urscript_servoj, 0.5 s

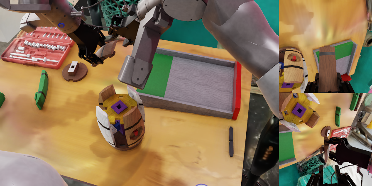R joints 63 42 -56 -100 -30 -39 61, 482 -35 306, 34 58 -74, -11 81 58, 26. L joints -107 21 120 -82 131 -31 37, 521 38 216, 29 -26 -92, 94 -11 33, 37. Camera 12 -202 725, 60 17 -78, 19 -98 -8
servoj([1.0952, 0.7309, -0.9736, -1.7524, -0.5267, -0.6862, 1.0573]) # right
rq_move(161) # right
servoj([-1.8603, 0.3735, 2.0979, -1.4288, 2.2841, -0.5492, 0.6465]) # left
rq_move(120) # left

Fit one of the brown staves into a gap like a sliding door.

servoj([1.0534, 0.6438, -1.0127, -1.6686, -0.6609, -0.6786, 0.9756]) # right
rq_move(159) # right
servoj([-1.8625, 0.3732, 2.1001, -1.4295, 2.2841, -0.5478, 0.6464]) # left
rq_move(255) # left
